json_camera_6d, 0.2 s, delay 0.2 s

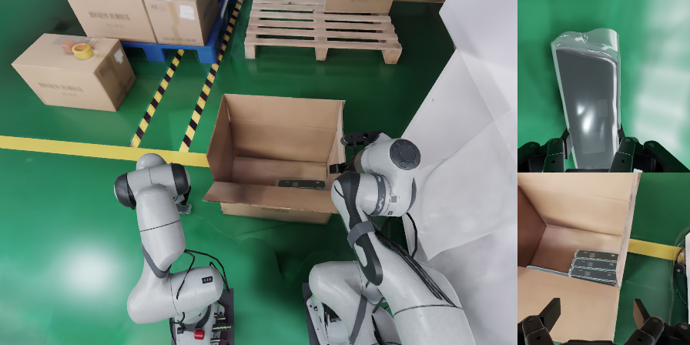R 299 -10 934, -4 8 100, 100 -7 4, 88. L -476 194 1496, -22 61 77, -11 76 -64, 52. Camera 1354, -2 -56 -83
{"right": {"position": [0.299, -0.010, 0.934], "rotation": [-0.076, -0.994, 0.077, 0.996, -0.073, 0.042], "gripper": 0.088}, "left": {"position": [-0.476, 0.194, 1.496], "rotation": [0.969, 0.225, 0.099, -0.113, 0.763, -0.636], "gripper": 0.052}}

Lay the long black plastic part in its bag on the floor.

{"right": {"position": [0.299, -0.010, 0.934], "rotation": [-0.076, -0.994, 0.077, 0.996, -0.073, 0.042], "gripper": 0.088}, "left": {"position": [-0.480, 0.192, 1.507], "rotation": [0.959, 0.258, 0.113, -0.127, 0.755, -0.643], "gripper": 0.012}}
